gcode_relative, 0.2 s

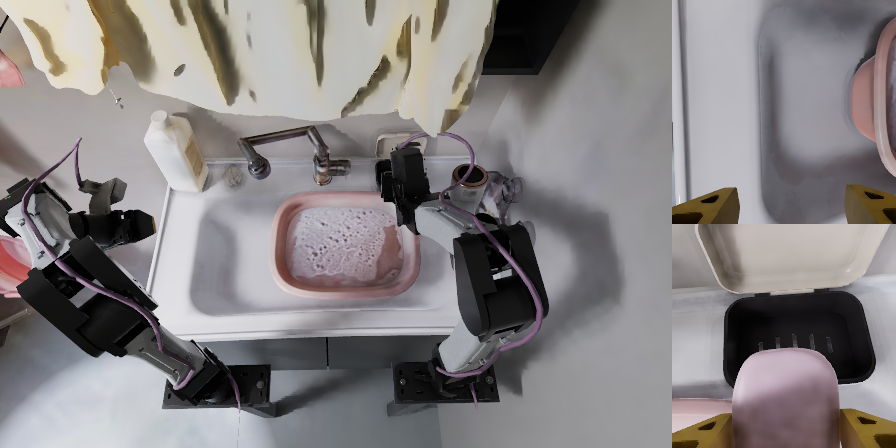R 435 -170 101, 74 -7 -66, -5 -100 5, 43. L 284 381 152, 39 -44 -81, 1 -88 48, 46. Camera -106 3 907, 47 -2 -88, -2 -100 1

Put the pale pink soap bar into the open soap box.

T1 G91 G1 X2.5 Y-0.7 Z-1.1 A0.0 B0.0 C0.0 S36.4
T2 G91 G1 X0.0 Y0.0 Z0.0 A0.0 B0.0 C0.0 S44.8
